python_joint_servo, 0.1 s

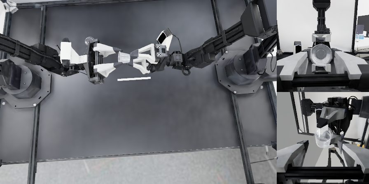R joints -1 14 50 0 -78 90, -1 -3 209, 0 96 26, 1 26 -96, 59. L joints 1 5 60 1 -80 0, 5 45 228, 1 -96 27, -100 0 0, 41. Camera -282 -7 817, 27 -1 -96, -6 -100 -1
right.servo_j([-0.020, 0.238, 0.866, -0.006, -1.369, 1.569])
right.gripper.move(0.059)
left.servo_j([0.009, 0.081, 1.038, 0.011, -1.392, -0.003])
left.gripper.move(0.041)

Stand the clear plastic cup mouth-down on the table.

right.servo_j([-0.023, 0.248, 0.832, -0.011, -1.346, 1.571])
right.gripper.move(0.054)
left.servo_j([0.006, 0.092, 1.040, 0.016, -1.392, -0.008])
left.gripper.move(0.035)
